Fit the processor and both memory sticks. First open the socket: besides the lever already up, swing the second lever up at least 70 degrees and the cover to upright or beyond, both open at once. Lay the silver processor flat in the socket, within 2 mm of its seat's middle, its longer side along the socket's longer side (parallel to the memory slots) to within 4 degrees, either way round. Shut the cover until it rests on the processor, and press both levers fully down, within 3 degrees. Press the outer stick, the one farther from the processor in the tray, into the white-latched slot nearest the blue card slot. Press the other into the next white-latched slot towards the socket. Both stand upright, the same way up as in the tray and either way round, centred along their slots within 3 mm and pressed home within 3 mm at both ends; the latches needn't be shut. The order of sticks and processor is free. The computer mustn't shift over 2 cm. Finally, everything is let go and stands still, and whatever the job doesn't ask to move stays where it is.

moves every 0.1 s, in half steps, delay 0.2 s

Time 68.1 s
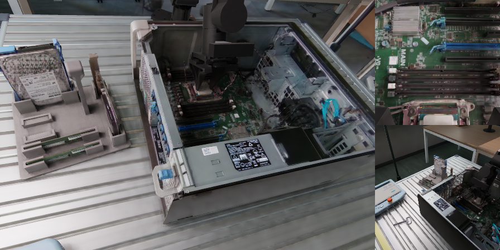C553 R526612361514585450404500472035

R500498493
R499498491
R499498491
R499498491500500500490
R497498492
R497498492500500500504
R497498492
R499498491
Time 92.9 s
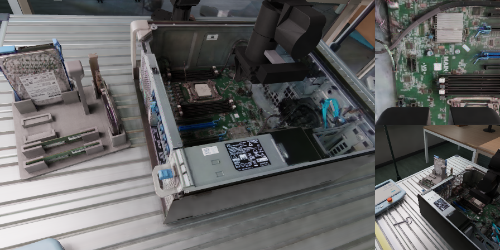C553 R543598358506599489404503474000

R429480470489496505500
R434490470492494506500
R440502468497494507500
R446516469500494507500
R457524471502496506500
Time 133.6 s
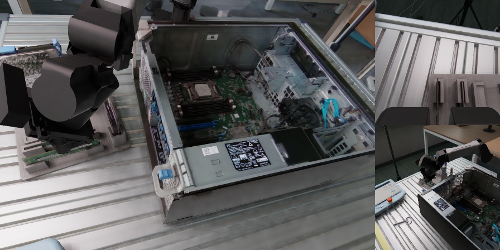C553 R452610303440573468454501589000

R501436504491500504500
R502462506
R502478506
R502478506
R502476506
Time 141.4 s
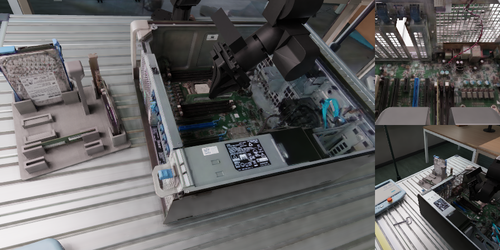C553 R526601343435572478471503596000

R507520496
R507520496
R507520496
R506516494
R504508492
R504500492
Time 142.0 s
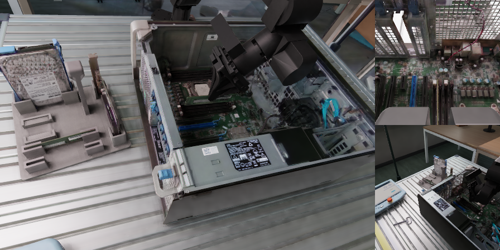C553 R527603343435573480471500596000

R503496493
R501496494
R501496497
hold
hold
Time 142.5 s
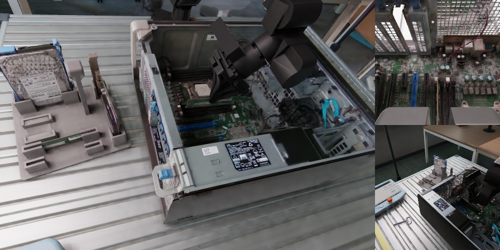C553 R528604343436574480472501596000

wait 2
R496506501
R496512501504498502500
R496514501
R495518503508498502500
R494520502508498502500
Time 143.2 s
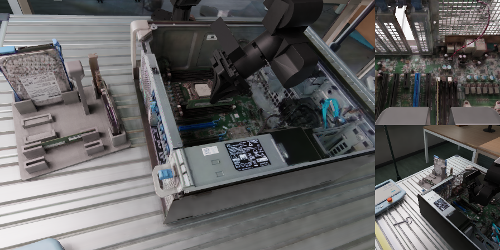C553 R528604342436574480472502596000

R494518502508498502500
R494510502506498501500
R494504499
R494500499
R494500499
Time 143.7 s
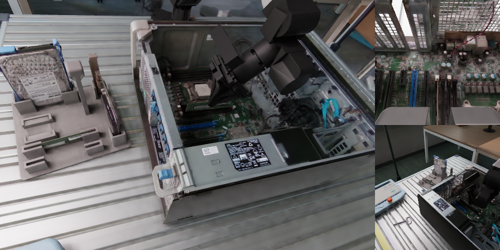C553 R528607343435574482471499596000

R494502499
R494502499
R496502501
hold
hold
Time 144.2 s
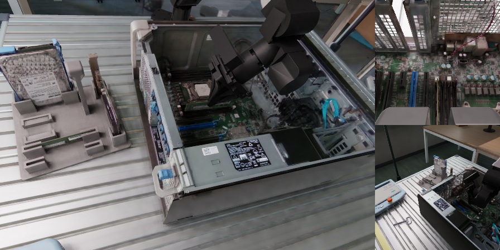C553 R527607342435574482471498596000

hold
hold
R500502500
R500502500500504500500
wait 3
R499496498
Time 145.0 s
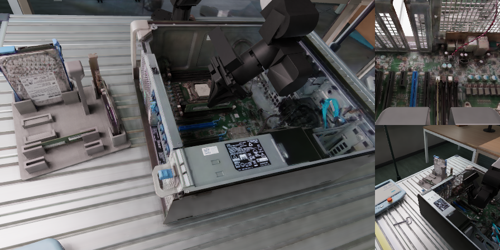C553 R527608342435574482471498596000

hold
hold
hold
hold
hold
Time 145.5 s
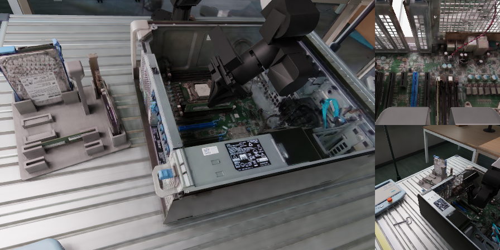C553 R527607342435574482472498596000

R499500503
R499502503
hold
hold
hold
R498502504
R498502504
R498502504
R498502504
R498502504
R498502504
R498502504
hold
hold
hold
R503500501
R503500501501500497500
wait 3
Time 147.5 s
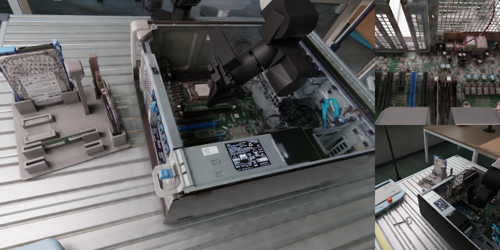C553 R527608342435574483472498596000

hold
R501498497
R502498496
R502498496
R502498496
R502498496
R502498496
R502498496
R502498496
R502498496
R502498496
R501498494
R501498494
R502498496
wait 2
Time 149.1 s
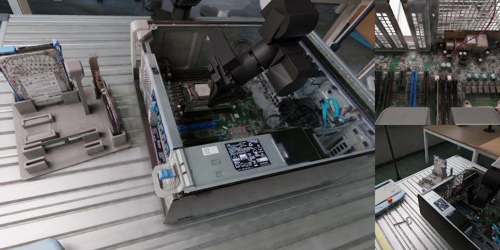C553 R527607342436575483472498596000

hold
R500506500
R498512501
R499516503504500502500
R498520504507500503500
R498518504
R499510503
R499506503
R499506503
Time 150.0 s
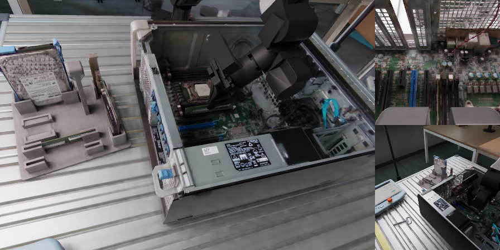C553 R527609342436575484472497596000

R499506503
R499506503
R499506503
R499506503
R499504503
R499504503
hold
hold
R497502499501498502500
R494500499501498504500
R494502499
R494502499
R494500499
R494500499
R494502499
R494502499
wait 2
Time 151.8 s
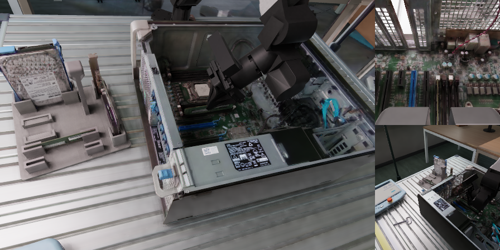C553 R527610342435574484472496596000

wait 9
R498502501
R501506502501500502500
R501510502
R501514502502500503500
R501514502
R501514502
R501514502
R501512502
R501512502
R501512502
R501512502
R501510502
R501508502
R501508502
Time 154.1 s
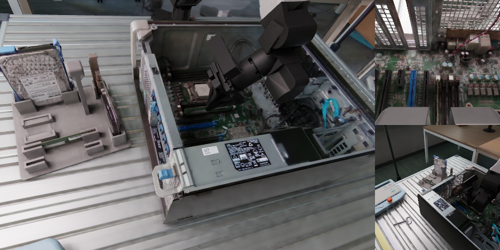C553 R527611342433573484471495596000

R501508502
R501508502502500499516
R501508502503500501516
R501508502503500501513
hold
R503492498
R503492498
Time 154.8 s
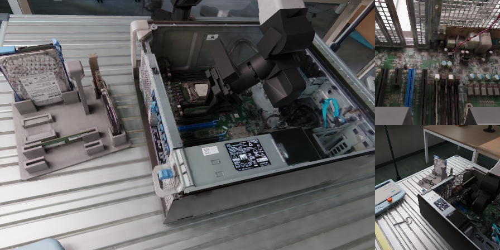C553 R527613342432572485471492595017

R503492498
R503492498
R504464492491500494500
R507436488482500491500
R504398485481500489500
R500366483478500488500
R497344478481498489500
R494334473481496489500
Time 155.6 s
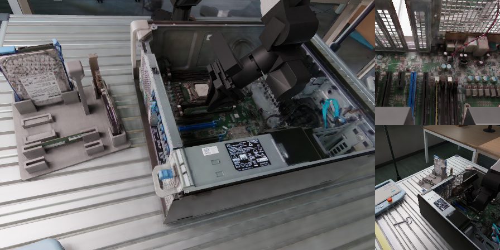C553 R526607342433573483471495596016

R482334473476494490500
R472338473469494490500
R442356471477492494500
R416372468486490497500
R405410470497490499500
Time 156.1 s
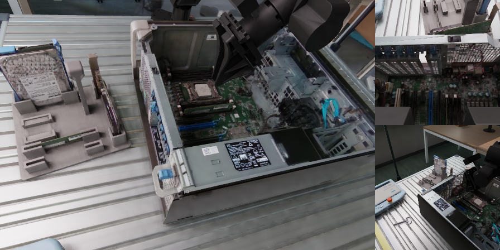C553 R523580337437573474471508595016

R408442478506488501500
R422470480510484501500
R457486486510484501500
R457494479507486500500
R449500471506486498500
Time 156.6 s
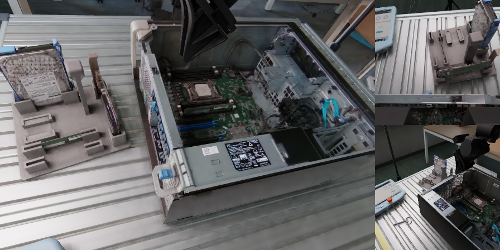C553 R503565331437573471470511595016

R432500464503488498500
R446500476504490499500
R447502475503488501506
R447504471500486500506
R437508467500486500500
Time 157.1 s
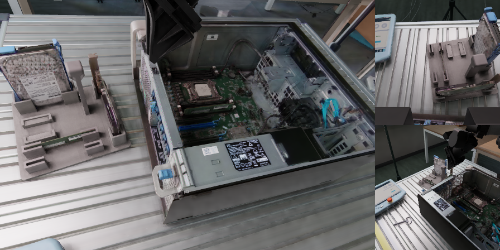C553 R490565326438573471467510594017

R447514482507490500500
R448528484510490501500
R448536472506488498500
R439536466503486498500
R451532485509488499500
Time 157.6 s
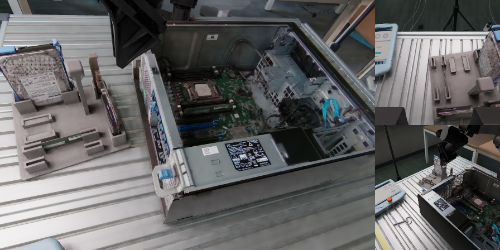C553 R478566321439572467464512592022

R455548487513488498500
R457554479511488498500
R449560471508486497500
R459548482508490497500
R459556486511490498500
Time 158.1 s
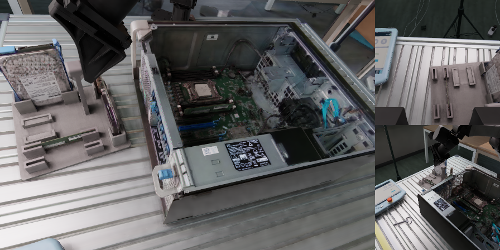C553 R466572317440572465460511591022

R462564482509490496500
R457576476509488496500
R467564486509490496500
R471568488511490495500
R475572488509490496500
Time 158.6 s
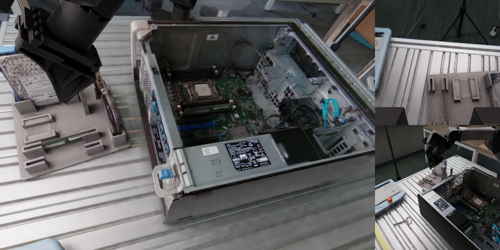C553 R456582313442574466458508590022

R474580483511492495500
R482574491511492495500
R487570494511494495500
R492552491505494497500
R494544492503494498500
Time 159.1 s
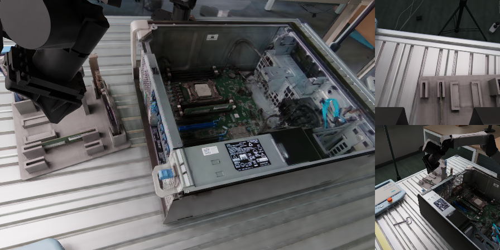C553 R450595312444577469456504590022

R496550498505496497500
R498556504508496494500
R499556506509496496500
R498552504508496497500
R499548503508496497500
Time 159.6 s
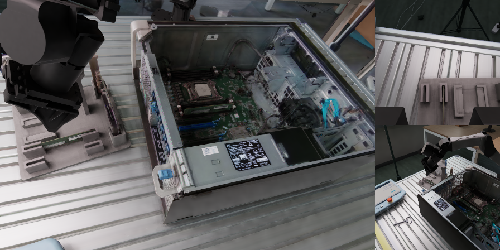C553 R448599310445577468455505589022

R498546504507496496500
R498546504507496496500
R499540506507498496500
R501536504508498497500
R502532503505498497500
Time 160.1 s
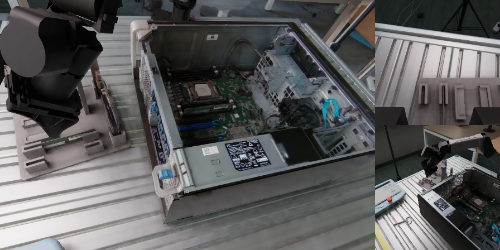C553 R448603310445577468455504589022

R502526503505496497500
R502522503
R502522503
R502522503
R502520503
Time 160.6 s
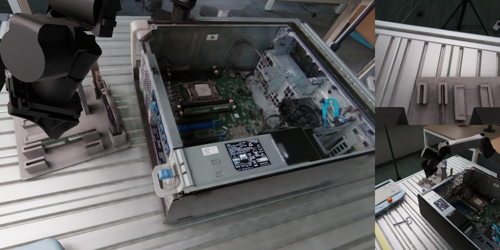C553 R448605310446578469454504589022

R501512502
hold
hold
R499494498
R499494498
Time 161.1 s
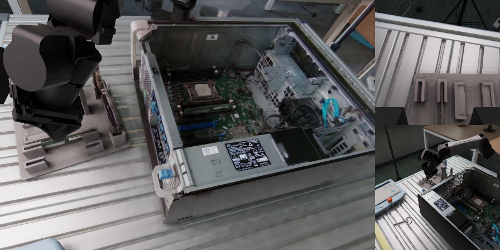C553 R448608310447579470453502588022

R499494498
R499494498
R499494498
R499494498
R499494498
R499494498
R499494498
R499494498
R499494498
R499494498
R499494498
R499494498
R499494498
R498508501503502501500
R498518504
R496522505504502499500
R497532507506502498500
R498538508509502499500
R498540508511502498500
R500538507509502499500
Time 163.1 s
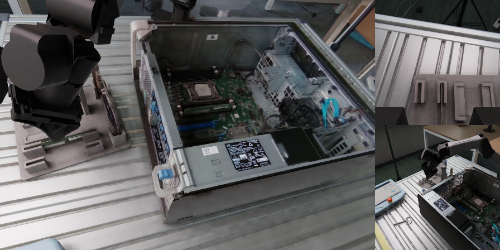C553 R448608310447579470453502588022

R499532506506502498500
R499528506
R499526506504500499500
R500526507
R503528508506500498500
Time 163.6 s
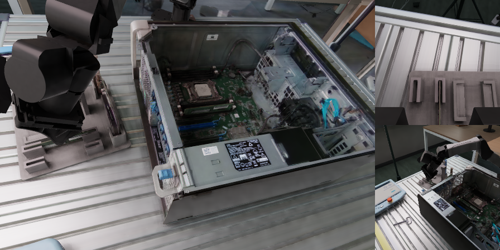C553 R448612311448581472454500589022

R503528508506500498500
R503528508506500498500
R503528508506502498500
R503526508506502498500
R503520508
R502508506
R501502504
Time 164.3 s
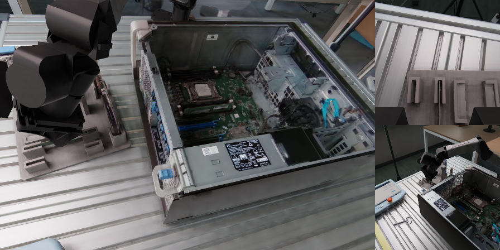C553 R448615311448581474454499589022

hold
hold
R501500502501500502478
R501500502501500502478
R501498502500500500492
hold
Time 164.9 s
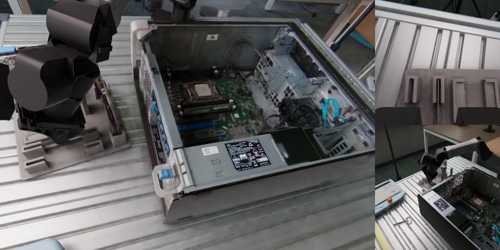C553 R447615312448582475454498589004

hold
hold
hold
hold
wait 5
R500482500498500501500
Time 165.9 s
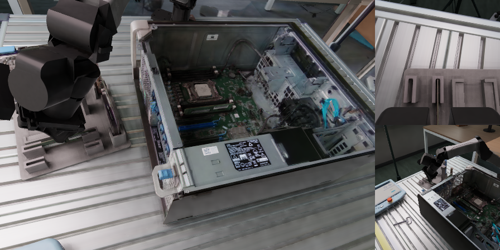C553 R447616312448582475454498589000

R500468500497500502500
R500454500492500503500
R500438500491500504500
R498420497487498506500
R496400493484498508500
R495374489478500510500
R492356484475500512500
R493380486479500512500
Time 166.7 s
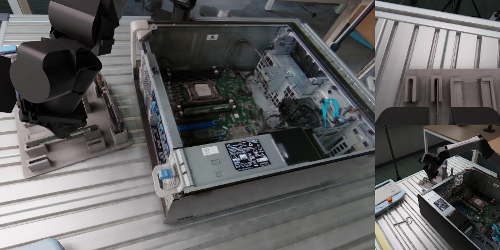C553 R448612313448581474454500589000

R493410486484500508500
R492436488488500508500
R493446486488500508500
R492444484488500508500
R492444484488500508500
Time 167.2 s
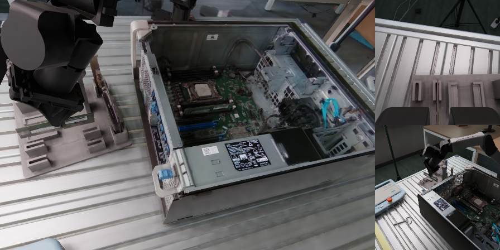C553 R448602313447579470454503589000

R492444484487500506500
R494456487489500505500
R498470494493498504500
R499484496
R498494497
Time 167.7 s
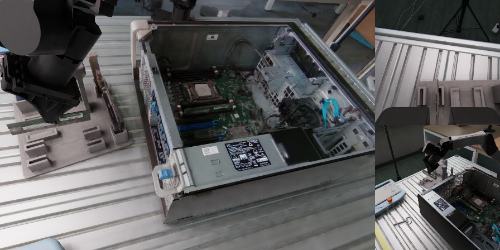C553 R447597312445576467455506589000

hold
R500506500
R500506500
R500506500
R501506502
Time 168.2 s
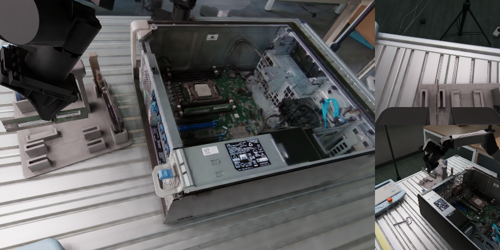C553 R447595311444575465454507589000

R501508502
R501506502
R501508502
R502508503
R502508503
R502508503
R502508503
R502506503
R502506503
R502506503
hold
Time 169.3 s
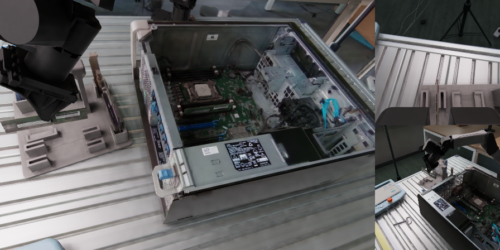C553 R447595311444575465454507588000

hold
hold
hold
R501450497492502503500
R502402499484504506500
R507356500475504510500
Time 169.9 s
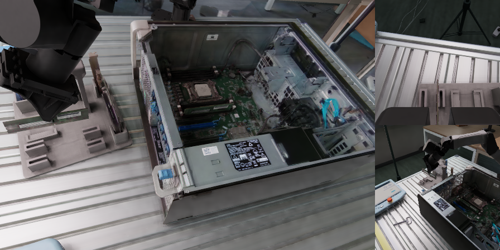C553 R447596311444576466454506589000

R511316495462506516500
R510346493467506512500
R533364507474506508500
R552390520482508505500
R568420526490508499500
